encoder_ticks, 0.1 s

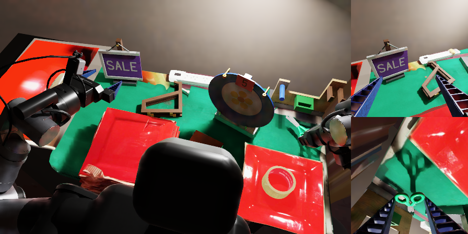R joints -42 -74 7 -100 -73 89 74, 471 -365 70, 40 2 -92, -60 76 -25, 55. L joints 0 60 41 -137 69 62 74, 437 313 215, 92 -27 -28, -28 -96 2, 103. Camera -76 -40 843, 55 13 -83, 24 -97 0
1567,1205,2123,907,1214,3064,2894,55,2047,2731,2511,485,2832,2749,2884,103

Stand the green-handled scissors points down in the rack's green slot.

1516,1202,2167,901,1242,3082,2822,14,2047,2731,2511,485,2832,2749,2884,103
